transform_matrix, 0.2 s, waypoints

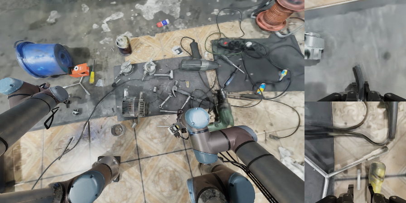R 286 -123 48, -1 0 -100, -99 -11 1, 25. L 421 657 17, 0 0 -100, 1 100 0, 13. Camera 258 40 739, 23 1 -97, 0 -100 -1
right matrix: 0.110 -0.994 -0.006 0.286 -0.994 -0.110 -0.005 -0.123 0.004 0.006 -1.000 0.048; gripper: 0.025
left matrix: -1.000 0.009 0.002 0.421 0.009 1.000 -0.002 0.657 -0.002 -0.002 -1.000 0.017; gripper: 0.013

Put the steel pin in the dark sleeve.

right matrix: 0.104 -0.995 -0.006 0.287 -0.995 -0.104 -0.005 -0.122 0.004 0.006 -1.000 0.037; gripper: 0.016
left gripper: 0.000
